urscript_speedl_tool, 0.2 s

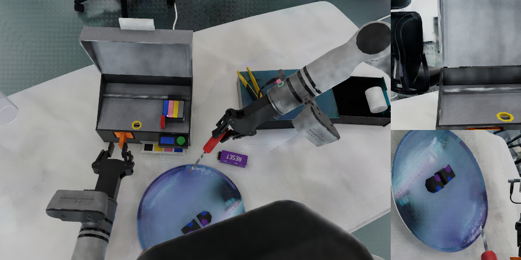R 57 580 258, -72 67 -20, -69 -72 8, 20. L -181 641 247, 4 28 96, 100 0 -5, 27. Camera 725, 0 91 42, 100 0 0

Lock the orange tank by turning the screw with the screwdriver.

speedl(in_tool([-0.032, 0.093, 0.028, 0.21, 0.04, -0.65]), a=5) # right
rq_move(229) # right
speedl(in_tool([0.000, 0.000, 0.000, 0.00, 0.00, 0.00]), a=5) # left
rq_move(144) # left
